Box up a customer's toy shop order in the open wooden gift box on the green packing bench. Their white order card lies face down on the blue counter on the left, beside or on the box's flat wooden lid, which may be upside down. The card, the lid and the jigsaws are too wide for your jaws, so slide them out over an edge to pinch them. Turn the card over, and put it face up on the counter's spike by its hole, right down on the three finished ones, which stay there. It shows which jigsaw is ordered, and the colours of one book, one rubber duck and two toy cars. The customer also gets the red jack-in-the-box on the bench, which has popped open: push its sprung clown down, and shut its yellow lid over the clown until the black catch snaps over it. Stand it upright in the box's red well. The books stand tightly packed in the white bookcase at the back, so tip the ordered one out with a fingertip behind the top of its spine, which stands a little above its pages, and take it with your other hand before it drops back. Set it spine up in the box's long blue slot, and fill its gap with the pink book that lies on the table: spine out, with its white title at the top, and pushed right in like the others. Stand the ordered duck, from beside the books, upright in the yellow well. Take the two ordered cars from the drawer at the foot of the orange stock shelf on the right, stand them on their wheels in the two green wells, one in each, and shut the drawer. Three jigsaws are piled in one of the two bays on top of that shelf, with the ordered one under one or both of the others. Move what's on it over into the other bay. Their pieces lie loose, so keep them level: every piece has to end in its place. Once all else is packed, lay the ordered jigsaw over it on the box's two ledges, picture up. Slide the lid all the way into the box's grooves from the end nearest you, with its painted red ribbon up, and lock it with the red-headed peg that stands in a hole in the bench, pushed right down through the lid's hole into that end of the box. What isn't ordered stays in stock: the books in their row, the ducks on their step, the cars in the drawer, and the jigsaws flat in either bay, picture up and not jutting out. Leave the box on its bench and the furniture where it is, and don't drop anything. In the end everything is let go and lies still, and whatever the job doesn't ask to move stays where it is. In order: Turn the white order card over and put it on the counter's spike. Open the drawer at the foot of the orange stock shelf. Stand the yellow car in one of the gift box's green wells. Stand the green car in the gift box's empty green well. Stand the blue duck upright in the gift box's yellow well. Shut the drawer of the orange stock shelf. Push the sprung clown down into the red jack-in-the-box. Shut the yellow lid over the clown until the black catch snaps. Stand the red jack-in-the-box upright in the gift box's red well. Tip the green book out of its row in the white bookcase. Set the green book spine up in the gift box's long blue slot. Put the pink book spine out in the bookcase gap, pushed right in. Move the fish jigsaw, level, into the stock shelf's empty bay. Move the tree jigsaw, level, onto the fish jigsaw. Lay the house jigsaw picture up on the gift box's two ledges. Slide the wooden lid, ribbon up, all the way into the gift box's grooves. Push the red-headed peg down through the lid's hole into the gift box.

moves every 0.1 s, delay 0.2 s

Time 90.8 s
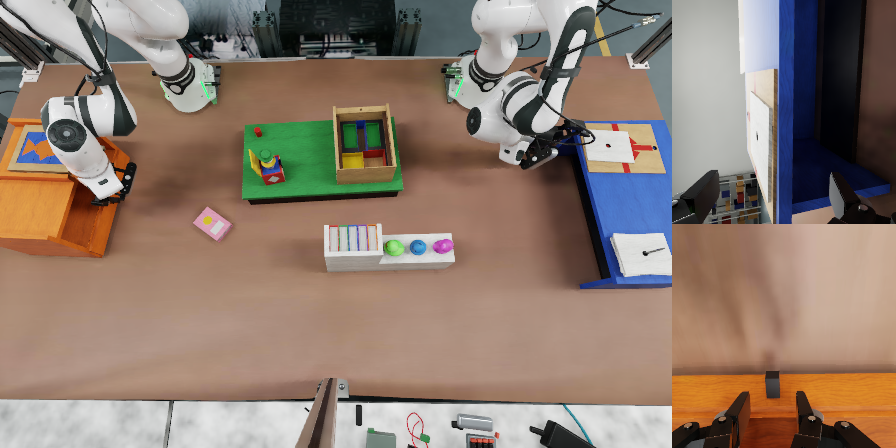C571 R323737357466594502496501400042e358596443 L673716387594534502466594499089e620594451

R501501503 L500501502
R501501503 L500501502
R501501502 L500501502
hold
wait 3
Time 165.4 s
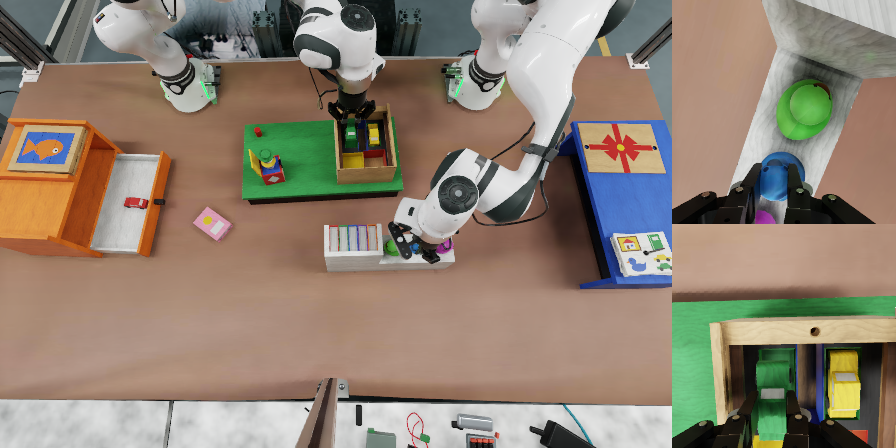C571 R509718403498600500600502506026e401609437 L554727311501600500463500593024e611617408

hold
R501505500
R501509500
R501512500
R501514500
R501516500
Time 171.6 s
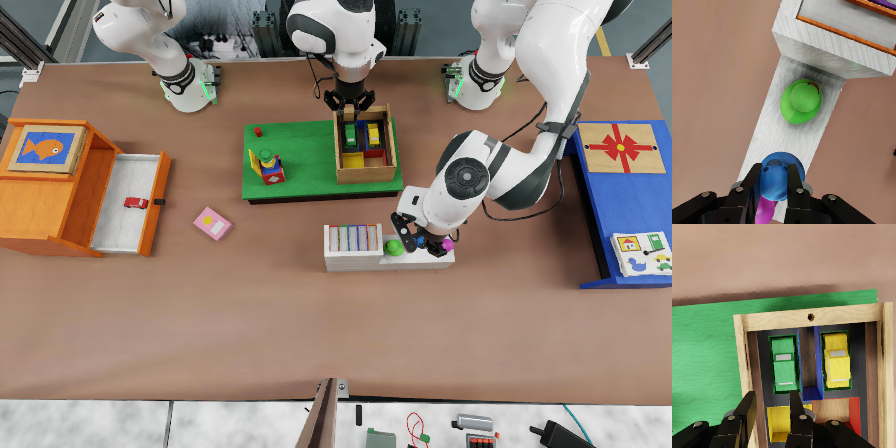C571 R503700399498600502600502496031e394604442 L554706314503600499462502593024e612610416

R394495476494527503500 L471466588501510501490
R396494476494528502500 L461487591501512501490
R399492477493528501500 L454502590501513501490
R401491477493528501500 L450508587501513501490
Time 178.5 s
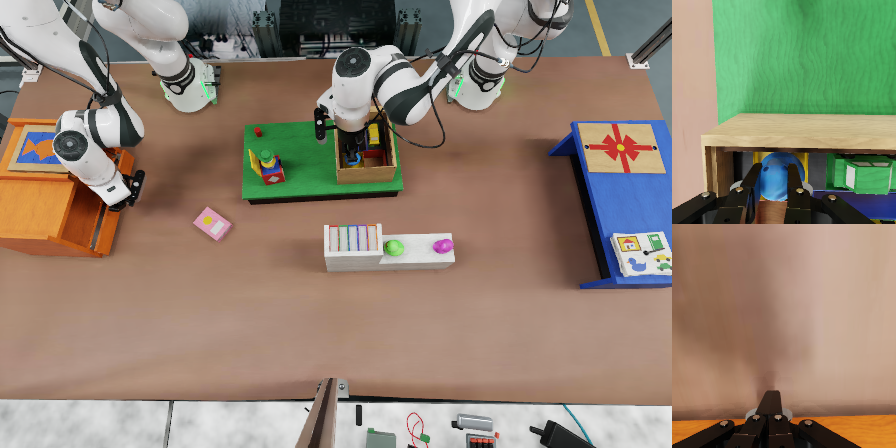C571 R327752357480598501494500400000e355601432 L508721380501600500494500600024e601602434

R485503501
R487503501
R490503500
R491504500
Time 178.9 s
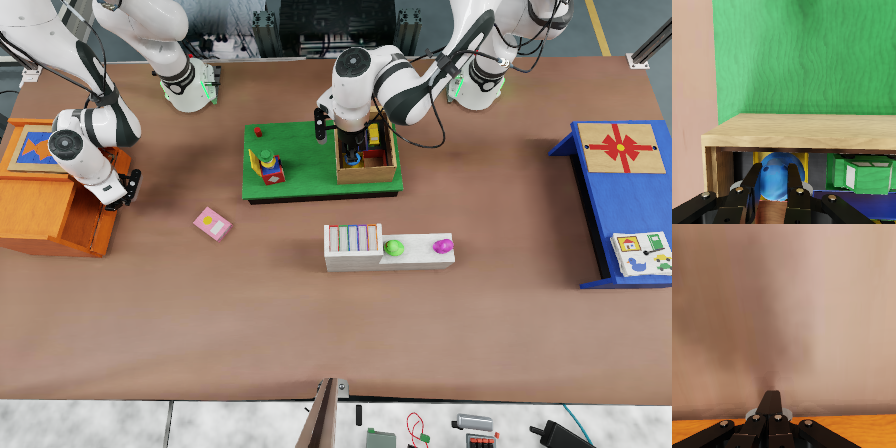C571 R325752357480598501495500400000e354601433 L508721380501600500494500600024e601602434

R492504500
R492504500
R493504500
R495504499
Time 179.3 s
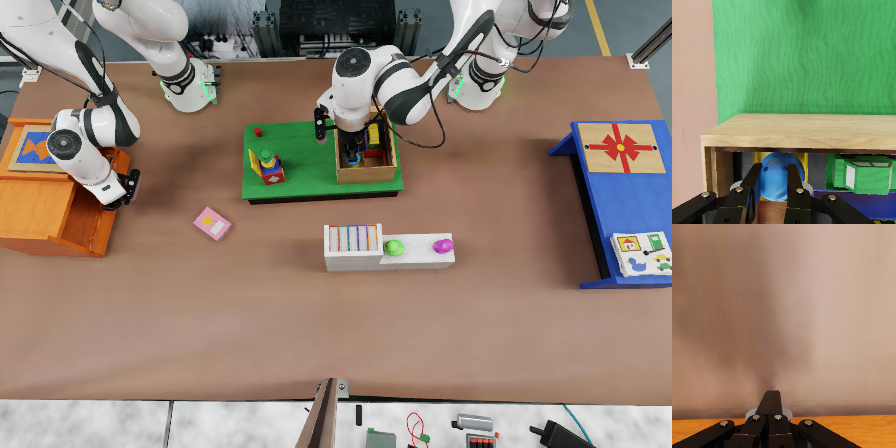C571 R324752358480598501496500400000e354601432 L508722380501600500494500600024e601602434

R495503499
R496502498
R496501498
R496500498 L501503500
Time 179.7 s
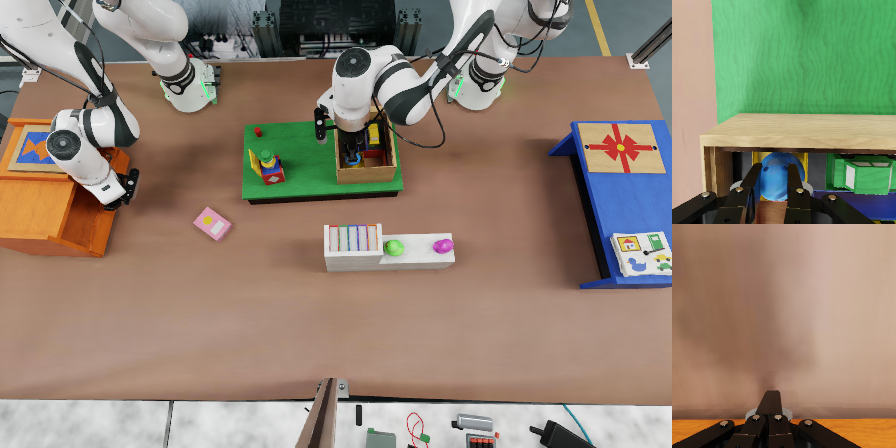C571 R323753358480598501497501400000e354601432 L508722380501600500494500600024e601602434

R496500498 L501507500
R496500498 L501509500
R496500498 L500511500
R496500498 L499512500
R496500498 L498512499
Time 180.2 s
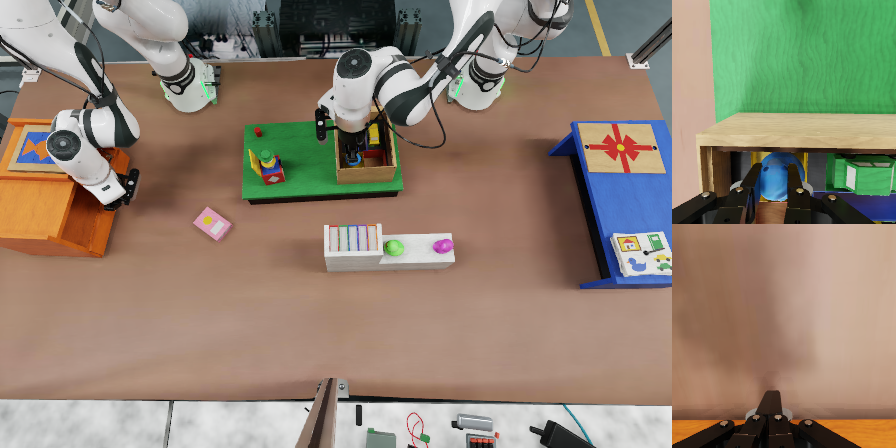C571 R323753358480598501497501400000e354601432 L509723380501600500494500600024e601603434

R496500498 L498511499
R496500498 L498508499
R496500498 L498505500
R496500498 L498503500
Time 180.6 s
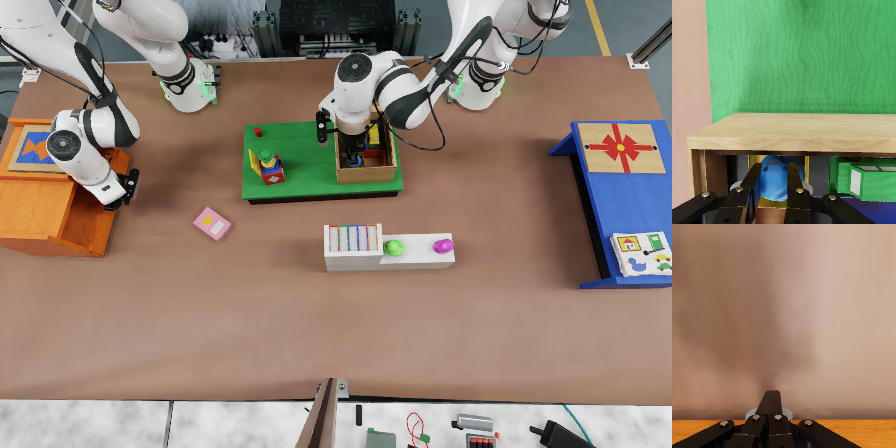C571 R323753358480598501497501400000e354601432 L509726380501600500494500600024e601603433

R496500498 L498502500
R496500498 L498501500
R496500498 L498502500
R496500498 L498501499
R496500498 L498501499
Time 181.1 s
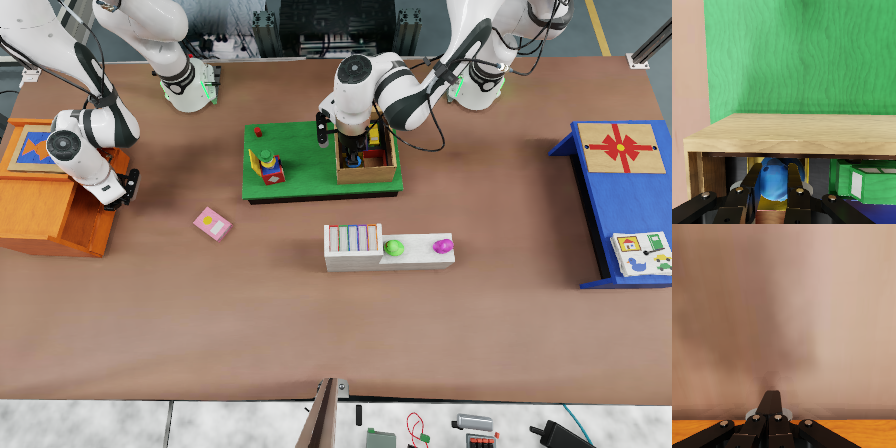C571 R323753358480598501497501400000e354601432 L509726380501600500494500600024e601603432

R496499498 L498501499
R496499498
R496499498
R496499498
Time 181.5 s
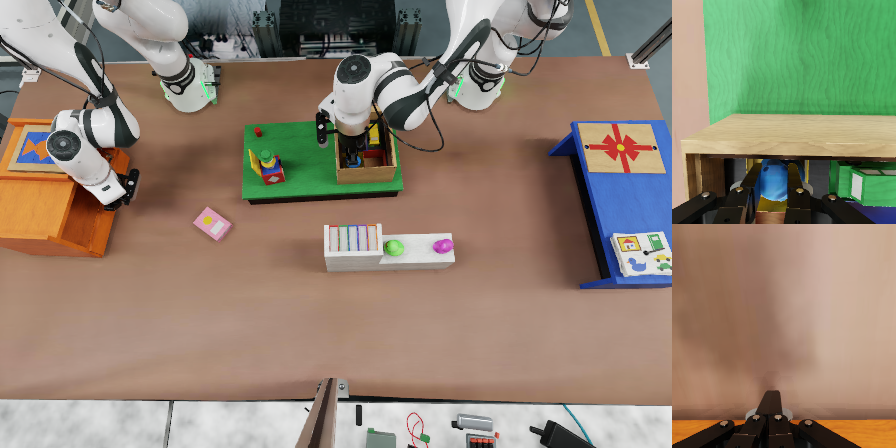C571 R323753358480598501497501400000e354601432 L509727380501600500494500600024e601604432

R496499498 L499499499
R496499498 L499499499
R496499498 L499499499
R496499498
R496499498
R496499498 L500500500500500500514
R496499498 L500500500500500500511
R496499498 L500500500500500500511
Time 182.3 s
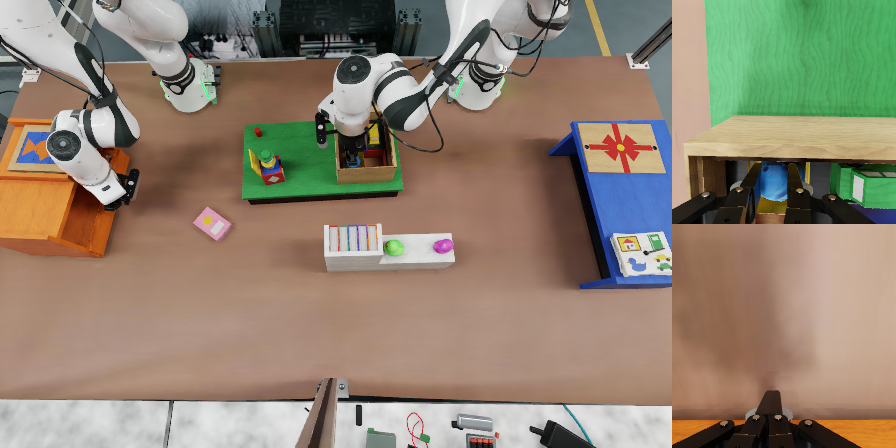C571 R323753358480598501497501400000e354601432 L508727380501600500494500600024e601604432

R496499498 L500500500500500500505
R496499498
R496499498
R496499498
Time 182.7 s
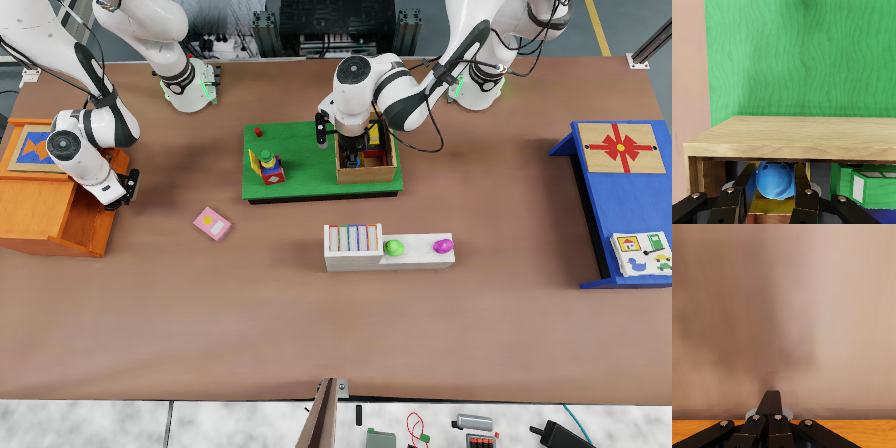C571 R323753358480598501497501400000e354601433 L508727380501600499493501600035e601604432

R496499498
R496499498
R496499498
R496499498
R496499498
R496499498
R496499498
R496499498
R496499498
R496499498
R496499498
R496499498
R513486498 L500489500
R530473499 L500478500
R549451499 L501465501
R564431502 L503454503
R573417505 L503443506
R576410509499503500500 L503436507501500501500
R576411512499503499500 L496434507501501505500
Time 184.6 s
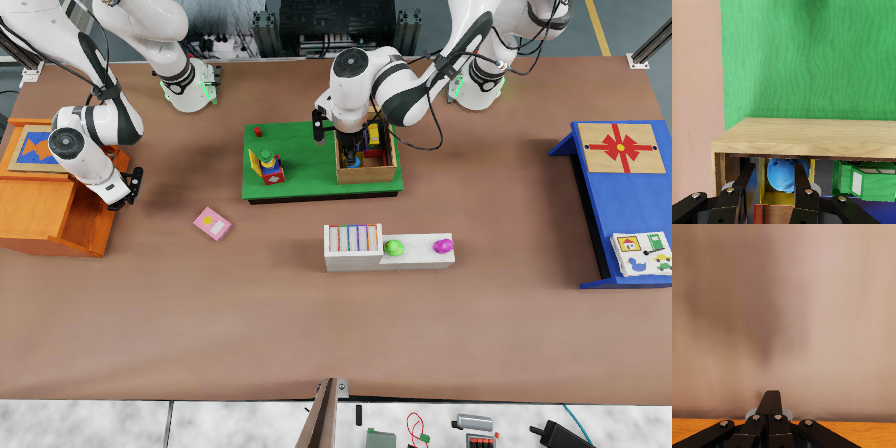C571 R332743355479598502499502400000e357598439 L507719378501600498492502600035e601603434

R575415513499504498500 L490434507501501508500
R578422514500503494500 L474445506500499515500
R582429515501502491500 L460456505499498520500
R589440517502499483500 L447469503498497525500
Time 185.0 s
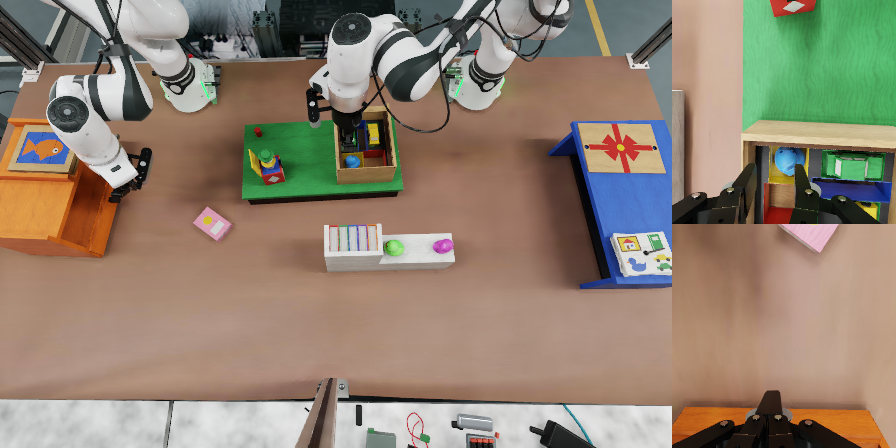C571 R352718355478598501499501400000e364594458 L503701378496600497490503599035e603599441

R596450520503496476500 L441478502498497528500
R601464524504492467500 L439484501498496529500
R603473527505489462500 L438488501498496530500
R602482530505488457500 L437494500498496529500
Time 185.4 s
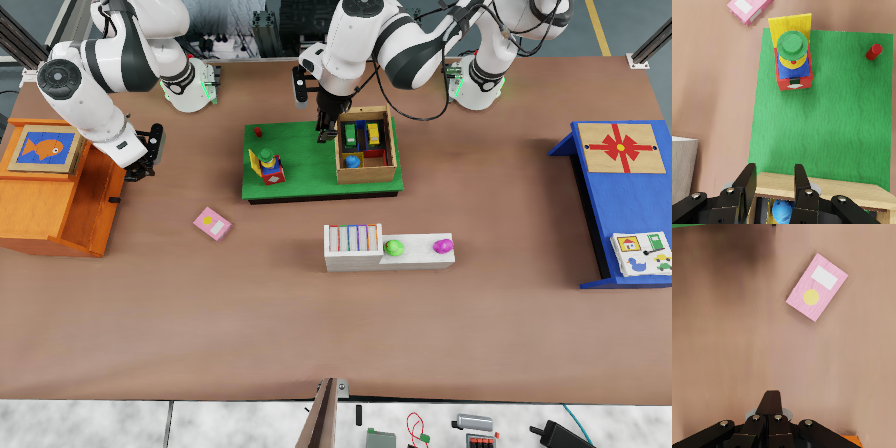C571 R376701357494600502501502400000e365593468 L485689378471595492485504599035e604598443

R601488531506487454500 L437499500498496528500
R599500533506487455500 L440511499498496525500
R597512533506488457500 L443520498500496522500
R579542528505491470500 L456539497501496515500
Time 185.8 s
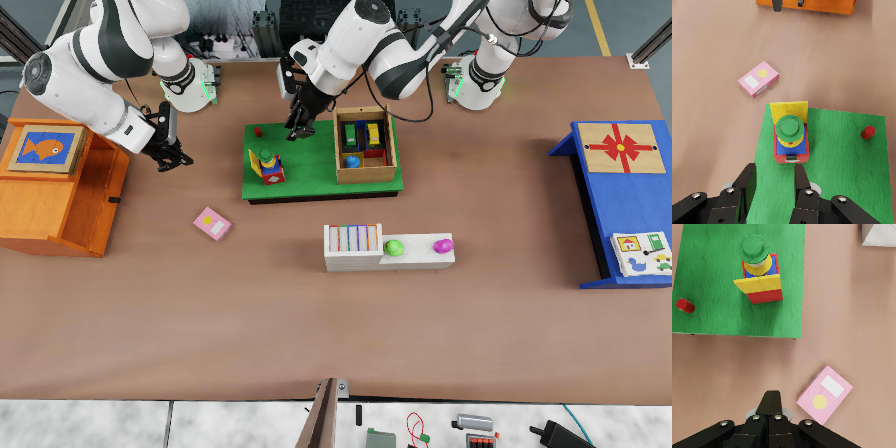C571 R404696362535593507515502401000e363593470 L465686377445582486480503598035e601601439

R562567522504495482500 L466553493500497509500
R540557514503498491500 L479540492500498504500
R526536511503500495500 L487521492
R519511507502501496500 L493502492
